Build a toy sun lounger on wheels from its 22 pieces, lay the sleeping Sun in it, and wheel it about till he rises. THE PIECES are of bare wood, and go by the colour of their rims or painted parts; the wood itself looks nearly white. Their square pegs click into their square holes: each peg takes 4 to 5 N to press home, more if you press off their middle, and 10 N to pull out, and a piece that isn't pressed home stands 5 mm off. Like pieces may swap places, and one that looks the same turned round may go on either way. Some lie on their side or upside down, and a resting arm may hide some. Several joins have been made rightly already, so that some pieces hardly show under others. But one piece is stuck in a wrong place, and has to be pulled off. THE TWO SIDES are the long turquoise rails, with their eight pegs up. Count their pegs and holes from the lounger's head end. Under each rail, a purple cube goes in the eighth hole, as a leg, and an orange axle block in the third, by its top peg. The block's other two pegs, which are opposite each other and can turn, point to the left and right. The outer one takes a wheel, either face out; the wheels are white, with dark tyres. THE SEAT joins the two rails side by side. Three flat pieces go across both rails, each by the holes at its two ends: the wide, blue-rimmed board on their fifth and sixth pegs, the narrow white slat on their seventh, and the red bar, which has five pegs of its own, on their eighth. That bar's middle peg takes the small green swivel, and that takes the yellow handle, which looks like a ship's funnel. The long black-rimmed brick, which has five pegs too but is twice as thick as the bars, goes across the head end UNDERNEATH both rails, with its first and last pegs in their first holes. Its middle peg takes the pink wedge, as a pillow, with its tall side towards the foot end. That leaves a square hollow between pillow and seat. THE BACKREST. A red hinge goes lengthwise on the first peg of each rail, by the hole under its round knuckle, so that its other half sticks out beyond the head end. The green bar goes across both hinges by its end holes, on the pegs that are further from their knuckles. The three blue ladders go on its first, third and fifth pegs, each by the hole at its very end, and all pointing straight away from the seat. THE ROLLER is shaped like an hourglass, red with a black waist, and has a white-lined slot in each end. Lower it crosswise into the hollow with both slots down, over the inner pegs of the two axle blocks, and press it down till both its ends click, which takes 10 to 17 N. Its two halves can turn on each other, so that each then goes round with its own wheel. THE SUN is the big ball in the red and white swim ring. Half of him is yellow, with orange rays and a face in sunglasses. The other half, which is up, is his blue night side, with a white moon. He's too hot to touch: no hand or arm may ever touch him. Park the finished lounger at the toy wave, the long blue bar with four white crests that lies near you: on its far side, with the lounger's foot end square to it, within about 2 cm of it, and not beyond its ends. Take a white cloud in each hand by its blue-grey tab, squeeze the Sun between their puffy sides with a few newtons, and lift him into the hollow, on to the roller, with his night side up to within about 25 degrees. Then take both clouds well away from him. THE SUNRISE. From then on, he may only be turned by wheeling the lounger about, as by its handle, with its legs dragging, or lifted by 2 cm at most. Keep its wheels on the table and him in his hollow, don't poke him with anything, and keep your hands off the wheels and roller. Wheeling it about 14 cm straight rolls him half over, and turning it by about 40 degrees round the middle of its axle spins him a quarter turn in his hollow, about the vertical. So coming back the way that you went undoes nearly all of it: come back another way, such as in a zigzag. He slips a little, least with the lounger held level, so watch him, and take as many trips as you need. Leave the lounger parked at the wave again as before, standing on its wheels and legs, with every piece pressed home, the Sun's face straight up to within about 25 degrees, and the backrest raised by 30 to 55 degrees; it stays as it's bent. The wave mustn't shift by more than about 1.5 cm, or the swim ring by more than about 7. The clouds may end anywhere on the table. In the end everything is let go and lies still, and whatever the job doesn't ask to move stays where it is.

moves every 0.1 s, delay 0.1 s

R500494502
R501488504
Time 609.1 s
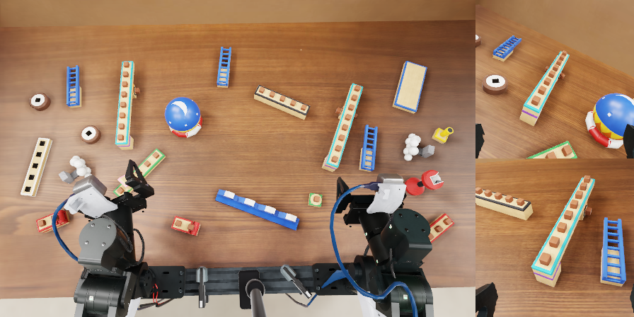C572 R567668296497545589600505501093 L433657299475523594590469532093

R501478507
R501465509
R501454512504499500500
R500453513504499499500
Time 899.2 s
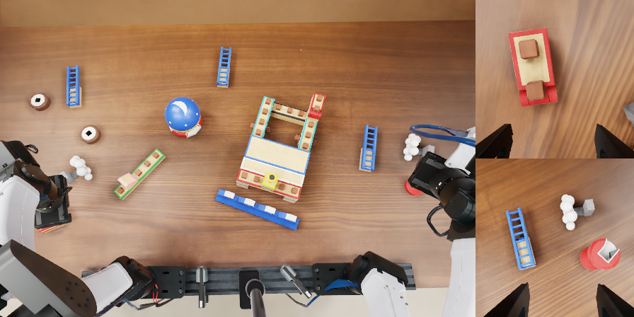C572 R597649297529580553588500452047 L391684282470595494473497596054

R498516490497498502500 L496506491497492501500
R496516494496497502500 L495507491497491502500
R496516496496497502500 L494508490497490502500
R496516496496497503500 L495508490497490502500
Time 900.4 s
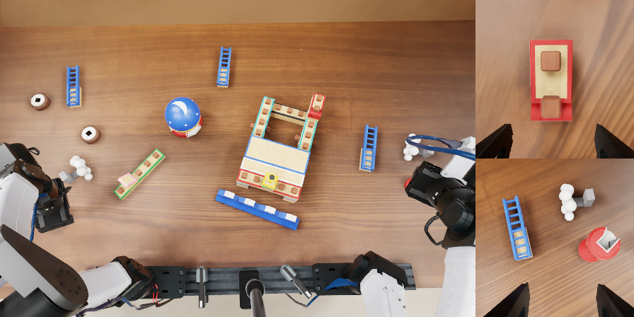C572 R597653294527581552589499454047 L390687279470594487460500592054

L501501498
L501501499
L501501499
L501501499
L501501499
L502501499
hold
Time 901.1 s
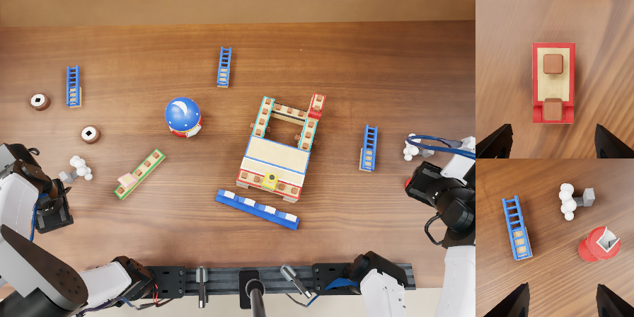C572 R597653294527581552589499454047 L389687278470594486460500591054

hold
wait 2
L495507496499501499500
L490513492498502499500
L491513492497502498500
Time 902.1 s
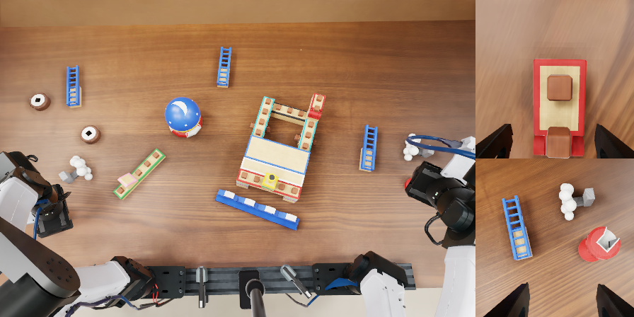C572 R597653294527581552589499454047 L387693276470594485459502591054

L500511499
L500510500
L500509500
L498506502501501500500
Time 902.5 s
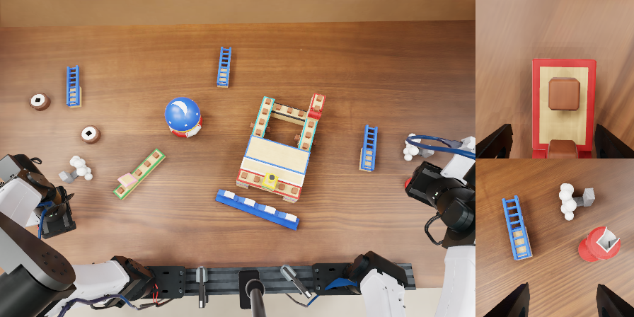C572 R597653294527581552589499454047 L387696276471594484459502591054

L496504504502501501500
L497502503
L499502502
L501502501
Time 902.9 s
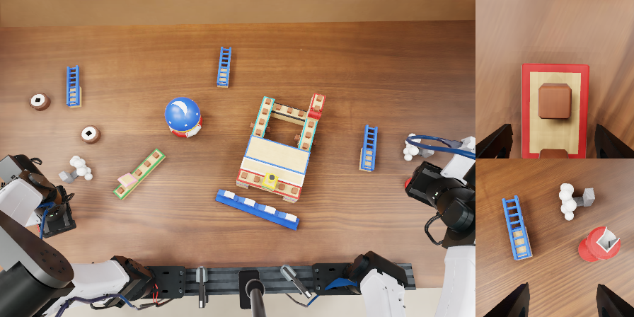C572 R597653294527581552589499454047 L386697276469594486458500591054

L500502501
L500502501
L500502501
L501502501
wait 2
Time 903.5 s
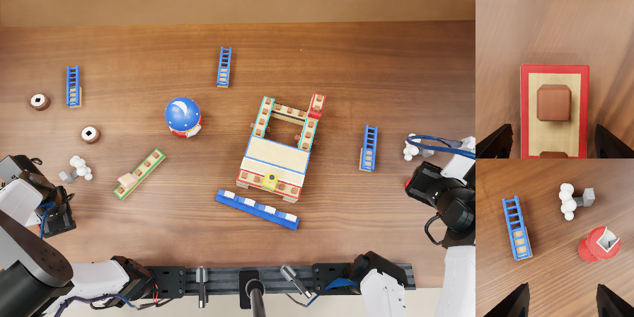C572 R597653294527581552589499454047 L386698276469594486459501591054

L501500501500501500460
L501500501500501500460
L500500501500500500466
L500500501500500500469
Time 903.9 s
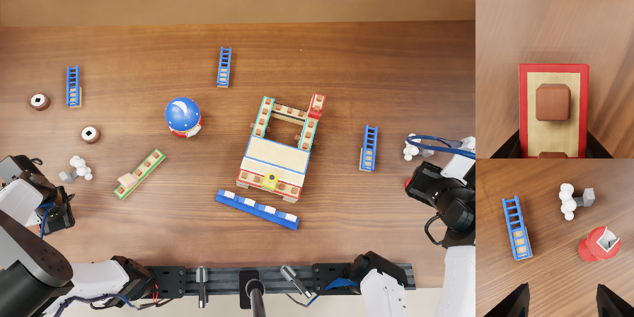C572 R597653294527581552589499454047 L386698276469594486459501591031

L500500501500500500469
L500500501500500500469
L501495502
L501491502
L500482502
L498474503
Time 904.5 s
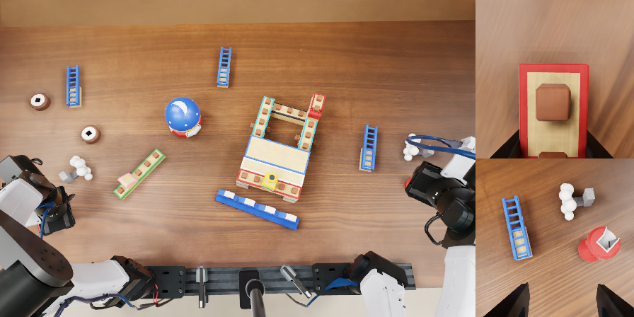C572 R597653294527581552589499454047 L387698276471594484459503591031

L494468508504500503490
L489464512506500506490
L489472512505500505490
L491480510504500505490
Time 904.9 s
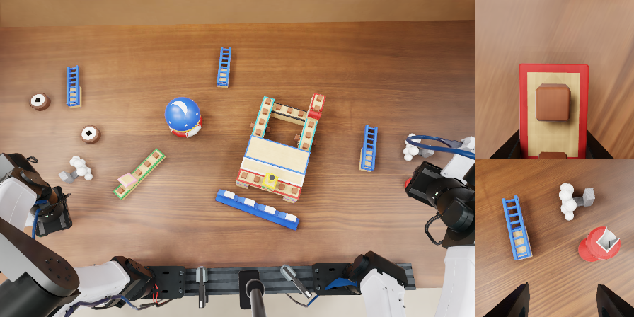C572 R597653294527581552589499454047 L388692275473595483460505591031

L492485508504500504490
L493487507503500504490
L493487507503500504490
L493487507504500504490
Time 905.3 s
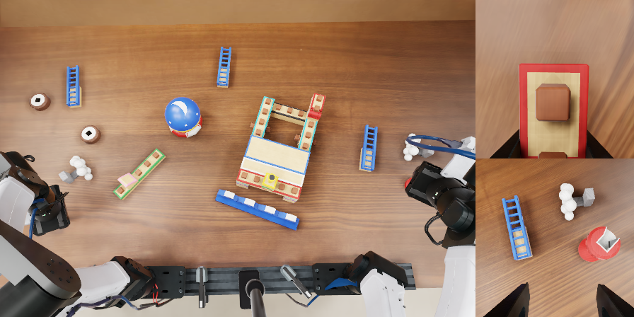C572 R597653294527581552589499454047 L387691275472595484460504591031

L494488507503500504490
L496492505502500502490
L498496502
hold
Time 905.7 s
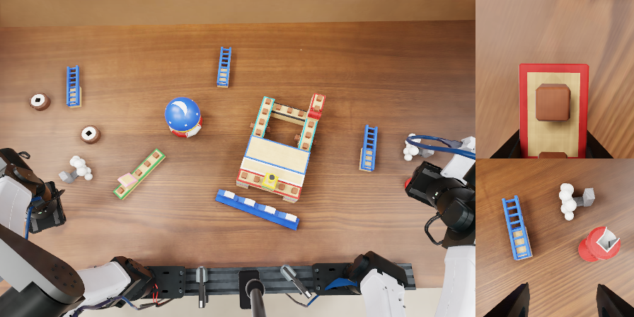C572 R597653294527581552589499454047 L386688277469594486460500592031

hold
hold
L500495511500505500490
L500490522500509500490
L501487534500514500490
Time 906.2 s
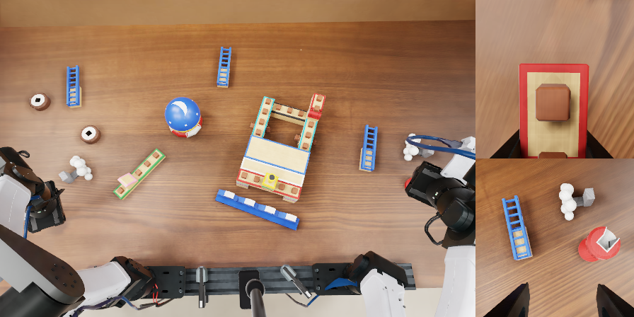C572 R597653294527581552589499454047 L386687278469594487461501592031

L502488539500517499490
L504494535498517497490
L508497535497517496490
L510497537497518496490
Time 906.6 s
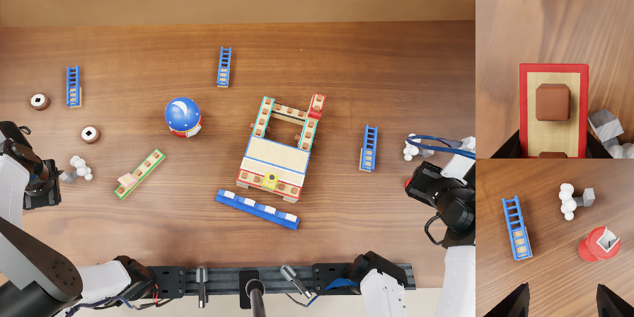C572 R597653294527581552589499454047 L386680291466594494477498597031

L510498535498517497490
L512498536498517497490
L515499536497518497490
L515500535497517497490
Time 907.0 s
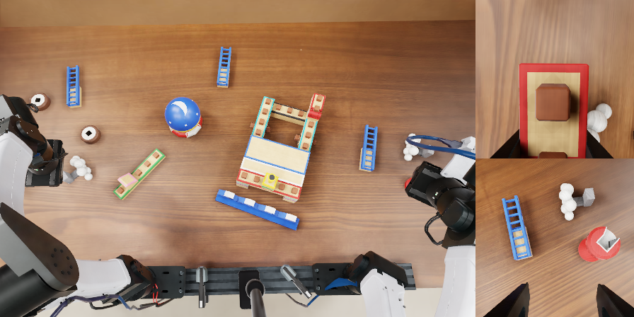C572 R597653294527581552589499454047 L389676303466594500494498600031

L517501535497518497490
L519501535497518497490
L519502534497517497490
L521502534497518497490
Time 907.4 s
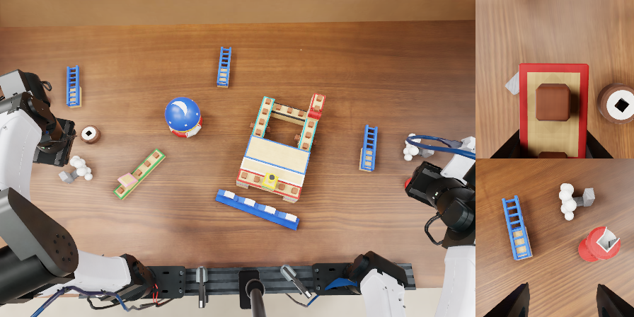C572 R597653294527581552589499454047 L394673315467594506512498599031

L523503534497518497490
L524504533497518498490
L527504533497518498490
L528505532496518498490
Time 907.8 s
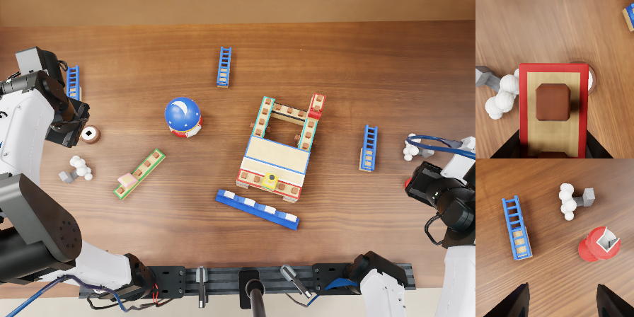C572 R597653294527581552589499454047 L401670327469594512530498595031

L528505530497517498490
L530506530497517498490
L532506528496518498490
L532507528496518498490
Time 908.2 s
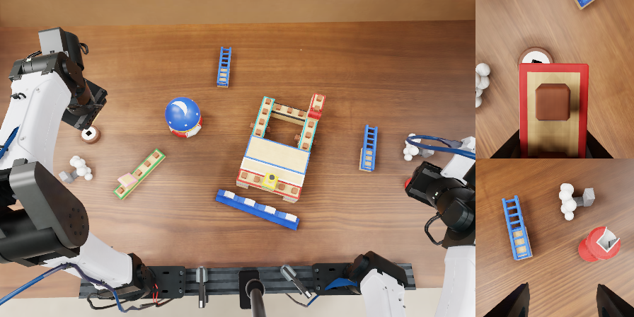C572 R597653294527581552589499454047 L410667337472594517546498589031

L534508527497518498490
L535509527497518499490
L536509525496517499490
L538510524496518499490
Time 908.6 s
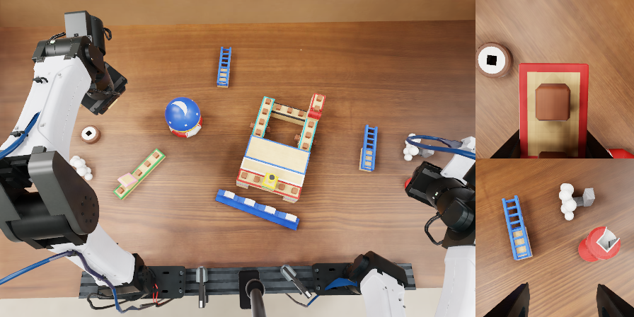C572 R597653294527581552589499454047 L423665347476594522563498577031

L539511522497518499490
L540511521497518499490
L541511519496517499490
L542512519496517499490
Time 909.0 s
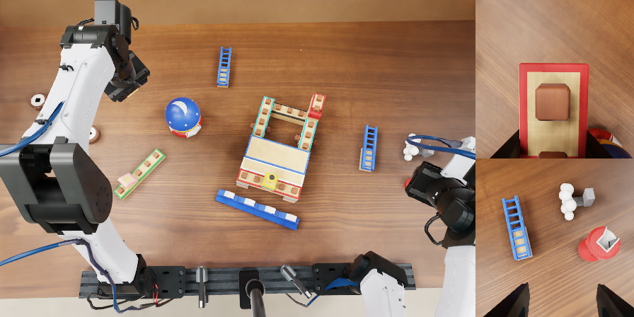C572 R597653294527581552589499454047 L434664353479594526575498566031

L543513518496518499490
L544514516497518499490
L545514514497518500490
L545514512497518500490
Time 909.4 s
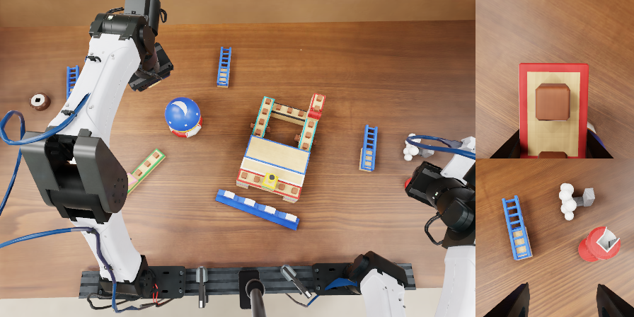C572 R597653294527581552589499454047 L448663359484594529585498552031

L531515508496513500490
L530516506496512500490
L534516506496513500490
L542516508497516500490
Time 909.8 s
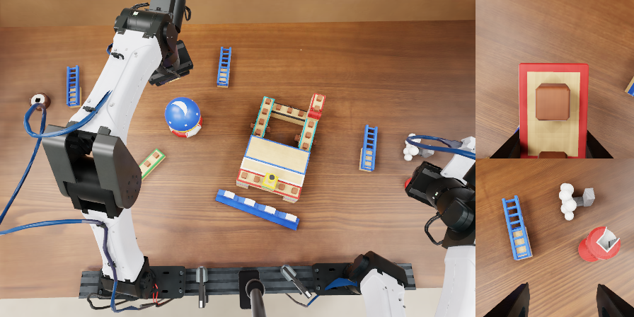C572 R597653294527581552589499454047 L459663362488594531592498540031

L534517505496513500490
L534518502496513500490
L536518502496513500490
L542517503497515500490
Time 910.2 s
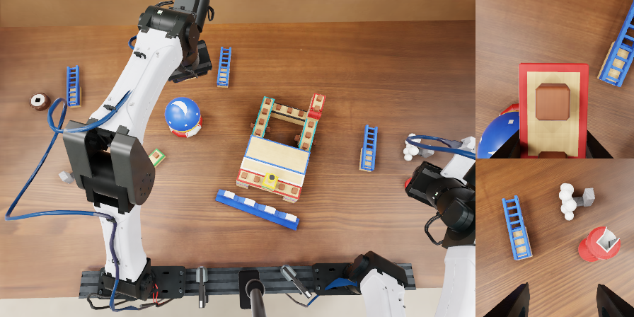C572 R597653294527581552589499454047 L470663363492594533596499527031

L534518501496512500490
L534519499496513500490
L536519499497514501490
L541519499497515501490
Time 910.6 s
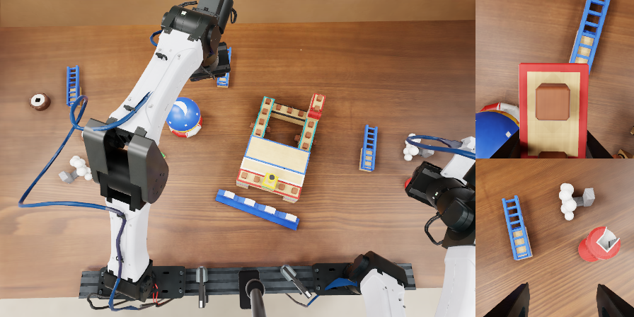C572 R597653294527581552589499454047 L482664364496594534599499515031

L534519498497512501490
L534520495496513501490
L535521494497513501490
L541521494497515501490
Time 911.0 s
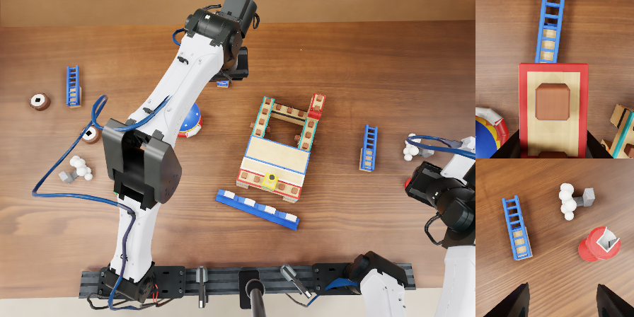C572 R597653294527581552589499454047 L493664363500594535600499502031

L547523491497517501490
L547524489497517501490
L541524489497515501490
L529522493497511501490
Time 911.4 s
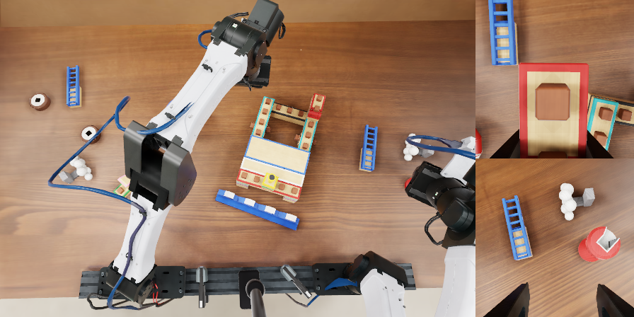C572 R597653294527581552589499454047 L508666359505594535599500485031

L524521496497509500490
L520522497497508500490
L519523496497508501490
L519523495497507501490
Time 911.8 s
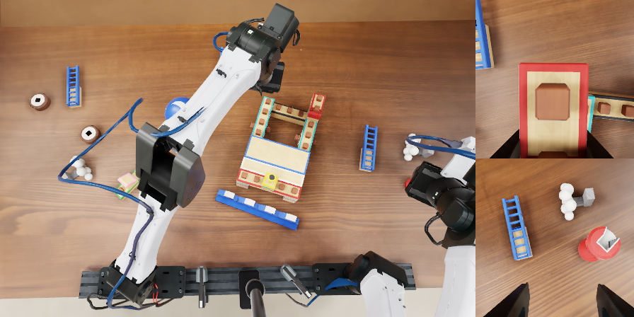C572 R597653294527581552589499454047 L513667358507594534598500478031

L518522496498506500490
L514520498498505500490
L510522498497504501490
L509525497496504501490
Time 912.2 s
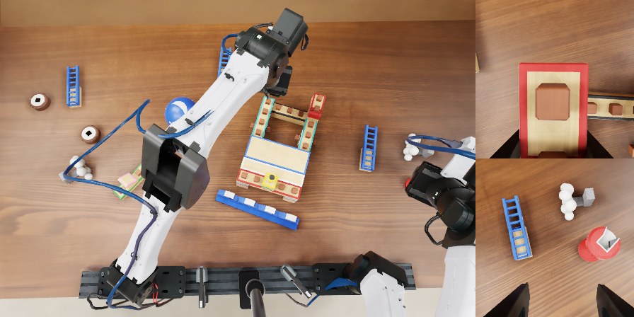C572 R597653294527581552589499454047 L518668357509593535596500474031

L510527497496504501490
L511527496496504501490
L509526496496504501490
L506525497496503501490
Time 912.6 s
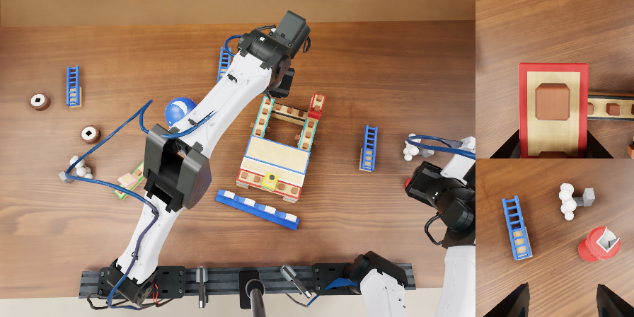C572 R597653294527581552589499454047 L519669357510593535596500472031

L504524497496503501490
L503525497496502502490
L502525496495502502490
L502525495495502502490
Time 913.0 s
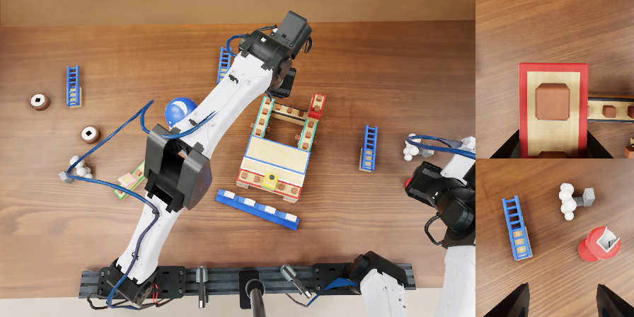C572 R597653294527581552589499454047 L520669357511593536596500471031

L502523495495502502490
L501516496497502501490
L501507498
hold
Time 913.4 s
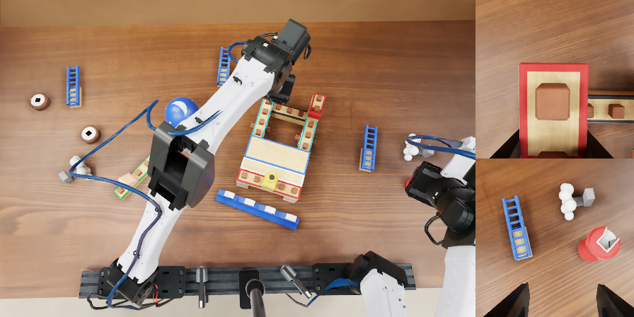C572 R597653294527581552589499454047 L520676356509594532595501470031

L501497500
L500496501
L500497501
L500497501
L500497500
L500497500
L500497500
L500496500
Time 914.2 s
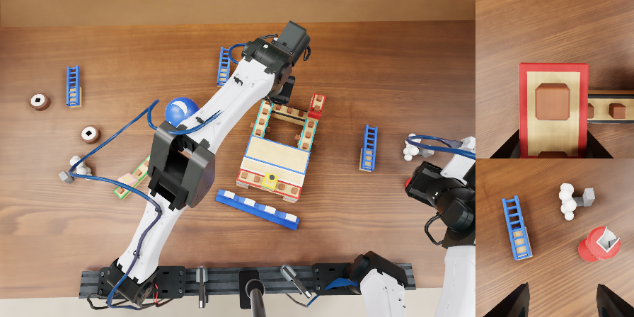C572 R597653294527581552589499454047 L521677356510594531595500469031

L500496501
L500501500
L500505500
L500505499
L500502499
L501501501
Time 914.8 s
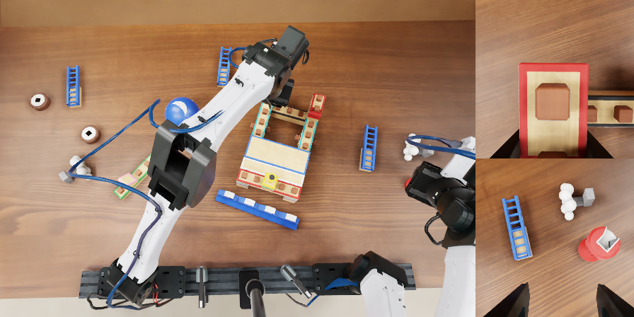C572 R597653294527581552589499454047 L521680356510595531595500469031

L500502500
L500500500
L500500500502500500490
L501500500
